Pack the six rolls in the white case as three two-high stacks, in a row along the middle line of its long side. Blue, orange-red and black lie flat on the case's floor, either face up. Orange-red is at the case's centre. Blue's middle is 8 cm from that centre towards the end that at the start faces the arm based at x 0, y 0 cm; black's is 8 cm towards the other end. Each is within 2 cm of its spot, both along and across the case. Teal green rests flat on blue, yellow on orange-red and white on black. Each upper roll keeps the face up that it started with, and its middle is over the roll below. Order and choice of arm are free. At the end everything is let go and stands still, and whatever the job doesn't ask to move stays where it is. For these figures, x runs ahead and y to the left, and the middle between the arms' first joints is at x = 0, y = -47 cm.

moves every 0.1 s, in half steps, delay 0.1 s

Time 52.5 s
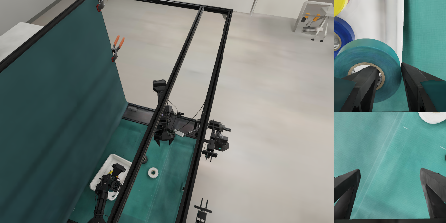C556 R491817394504591459401497484065 L405843327500600499590500456022

L421504521
L444502516
L458512513
L464518513
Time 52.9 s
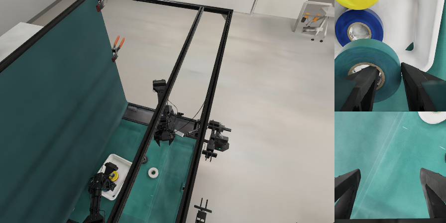C556 R491817394504591459401497484065 L393845329500600499590500457022

L466522513
L473514513
L484514509
L492516509
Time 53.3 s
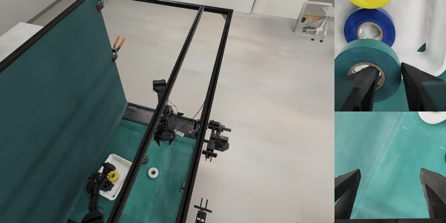C556 R491817394504591459401497484065 L389848330500600499590499457022

L495518506
L497520503
R501504504 L497522499
L499522498
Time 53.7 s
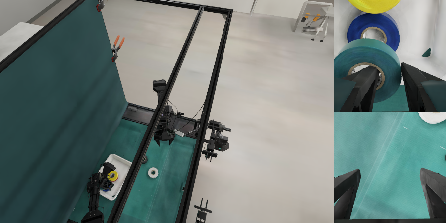C556 R491817394504591459401497484065 L388850331500600500590500457022

L499520498
L499516496
L499510498
L499506498
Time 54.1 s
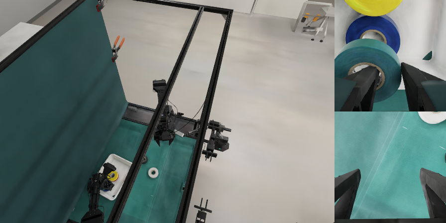C556 R491817394504591459401497484065 L388852331500600500590500457022

L497504497
L497504499
hold
L497504499
L499504498
L497504499
L499504498
L499504496
L499504496
hold
L497504497
L497504499
L499504496
hold
hold
hold
L499504498
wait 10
R481500493504504499471 L499482498502496499490
R464498486504508499471 L499464496502492499490
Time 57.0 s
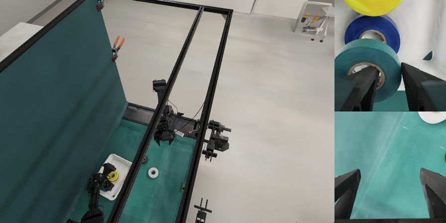C556 R491818394504591460401497484059 L388853331500600499590499457022

R438498478510516497483 L496436489502482499490
R426494471511520496500 L494420481504476501490
R438492478510516497500 L493432485504480501490
R438492478511518496500 L492444473505476503490
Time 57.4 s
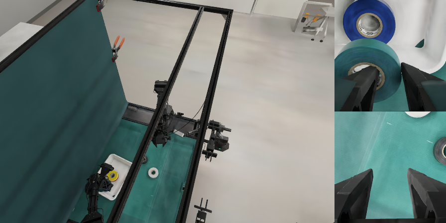C556 R481818391502594465400499492037 L388846327501600498594498465022

R433492473511520496500 L485454454505472503490
R431492474513522496500 L486460450505474503490
R429500476513524496500 L484474436503472501490
R433512475516524497500 L485488427501470502490
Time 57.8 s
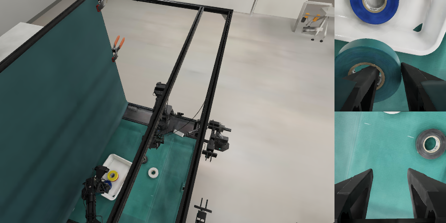C556 R470819388500596473400502504037 L386839320501600500598499479022

R443514478513520496500 L488494428501472502490
R446530482513524496500 L486496437501478502490
R450544482516526497500 L489496445500482500490
R458544486514522498500 L491498457501486502490
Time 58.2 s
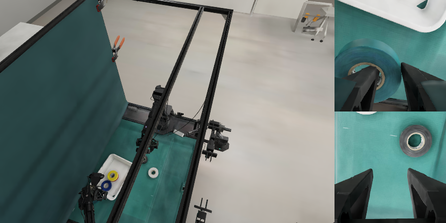C556 R460824385500599484402503518037 L384838308501600500600499494022

R469550487512520498500 L494498475500492500490
R475560489512522498500 L497498490
R481564491512522498500
R486542496508514498500
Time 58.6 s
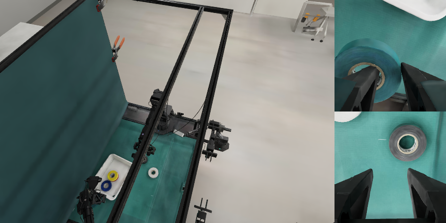C556 R456835383500600493405502531037 L382838304501600500600499498022

R492538502506510498500
R495536504504510499500
R499540504506510498500
R497528505504508501500
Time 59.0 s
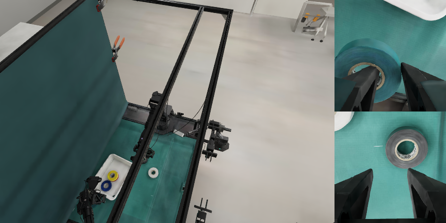C556 R455842382501600496407502537037 L383838304501600500600499499022

R499522503
R499518503
R499518504
R501516502
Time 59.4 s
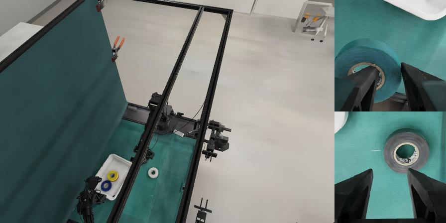C556 R454847382500600498408501540037 L383838304501600500600499499022

R499514503
R499514503
R501514504
R501508504
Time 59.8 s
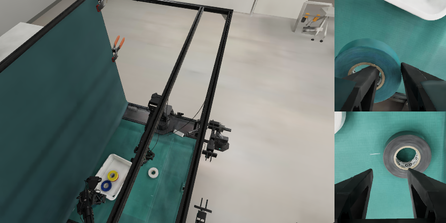C556 R454850382500600498408501540037 L383838304501600500600499499022

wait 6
R500496500
hold
R498496501
R500496500
R500496500
hold
hold
R498496501
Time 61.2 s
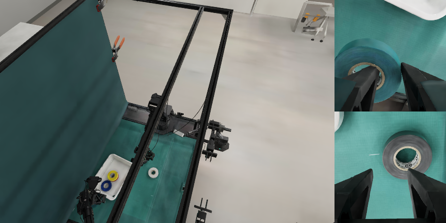C556 R454851383500600498408501540037 L383838304501600500600499499022

hold
R499496498
hold
R499496498
hold
R499496498
R501518497501498497500
R503542497
R501560497
R503570501504500499500
R501560504
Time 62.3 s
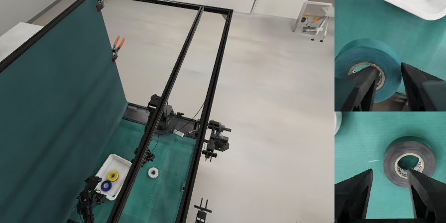C556 R454856382501600498408502540037 L383838304501600500600499499022

R501548502
R501534504
R503526503
R504520505504500499463
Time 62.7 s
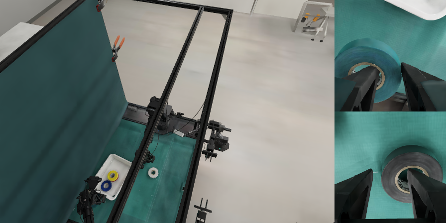C556 R454863382501600498408501540037 L383838304501600500600499499022

R502516506504500499463
R502514506504500499477
R501512504504500499481
R500492500500500500481
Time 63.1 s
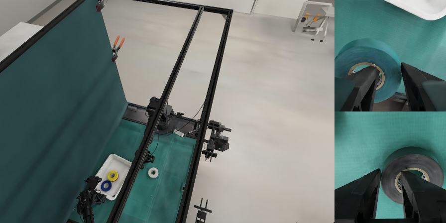C556 R454863382501600498408501540019 L383838304501600500600499499022

R501470496498500501481
R501434496
R497400490
R467386481
R438388476496502501490
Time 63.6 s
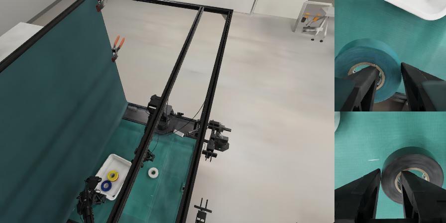C556 R454853382501600499408501540019 L383838304501600500600499499022

R414422475
R408456475500506500490
R412482473
R439494480
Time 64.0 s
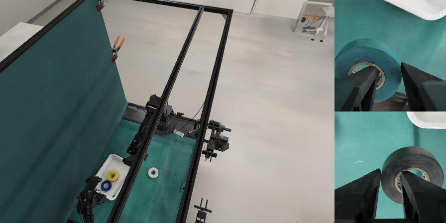C556 R441841378501600499409501541019 L383838304501600500600499499022

R437498480
R431498474
R418500472499502503490
R435500479
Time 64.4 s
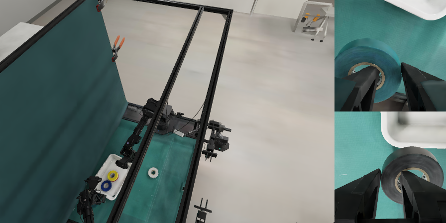C556 R430841375501600499409501542019 L383838304501600500600499499022

R436500478
R430502472
R424504472
R433502481
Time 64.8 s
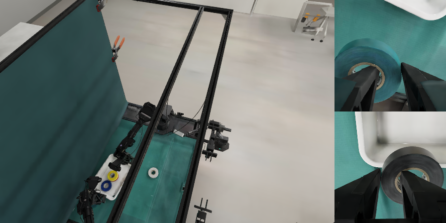C556 R419841371501600499409501542019 L383838304501600500600499499022

R447510485
R457516484498502501490
R463518482
R469512489
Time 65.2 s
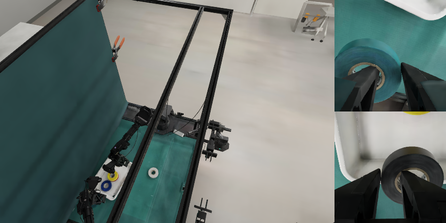C556 R410844369501600500410501543019 L383838304501600500600499499022

R481510491
R488512495
R494512494
R496514495
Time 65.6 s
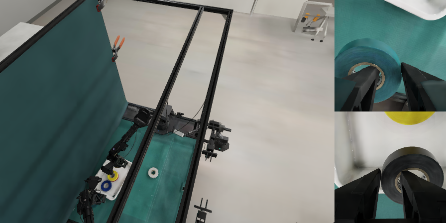C556 R408847368501600499410501544019 L383838304501600500600499499022

R497520499
R499520498
R500518500
R498510501
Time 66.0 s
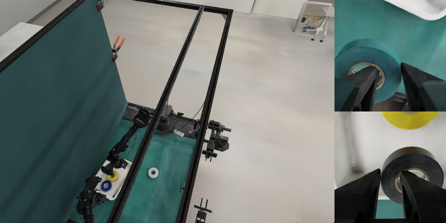C556 R407850367500600499410501544019 L383838304501600500600499499022

R498506501
hold
R496504501
hold
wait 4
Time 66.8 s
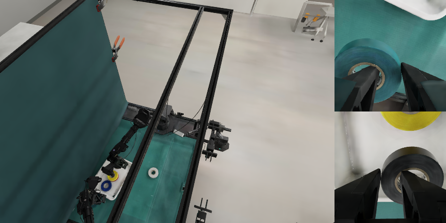C556 R407851367501600499410501544019 L383838304501600500600499499022

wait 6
R503524503
R502548508502500499490
R507568510
R506574511
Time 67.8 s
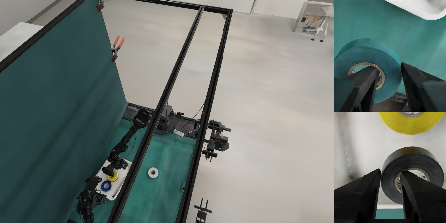C556 R407857368501600498410501543019 L383838304501600500600499499022

R503560503
R499546496
R499528496
R499516496
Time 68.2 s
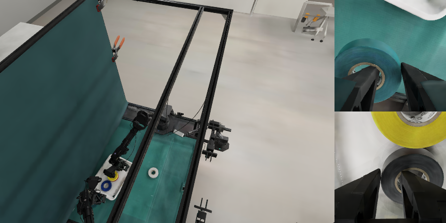C556 R407865368501600499410501543019 L383838304501600500600499499022

R501508496
R501504496
R501502497500500500514
R501502497500500500514
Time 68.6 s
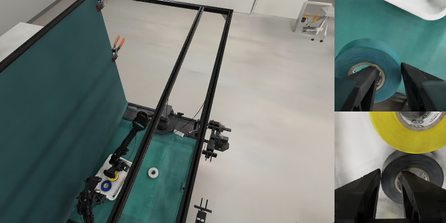C556 R407866367501600499410501543020 L383838304501600500600499499022

R501504497500500500512
hold
R496480495
R495460491497500503500
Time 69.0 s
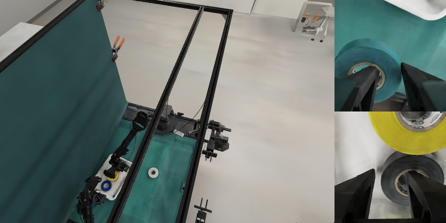C556 R407866367501600499410501543032 L383838304501600500600499499022

R496430493497498503500
R498400494497496503500
R532380490497492503500
R559376488495490504500
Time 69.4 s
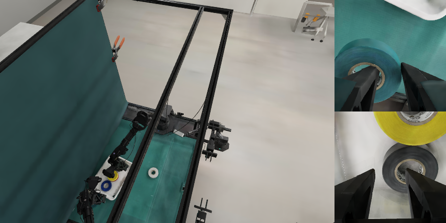C556 R407858367502600501410502543032 L383838304501600500600499499022

R583408484497486503507
R599442481499486503507
R599470488500488500500
R567478493500492500500
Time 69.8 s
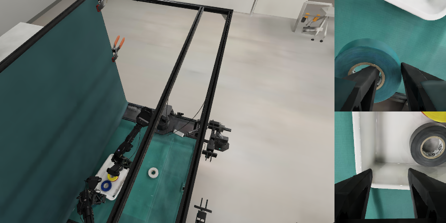C556 R419846365502600500407502536038 L383838304501600500600499499022

R563480493498492501500
R572486496500492500500
R586484492498490501500
R568484491498490501500
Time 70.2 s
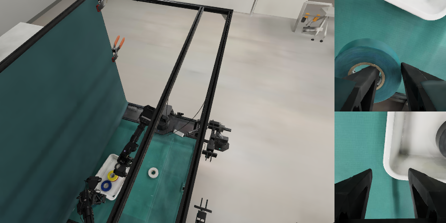C556 R430845364502600501405502532039 L383838304501600500600499499022

R572488490498490501500
R573488492499492503500
R586488492499490503500
R568488491498492501500
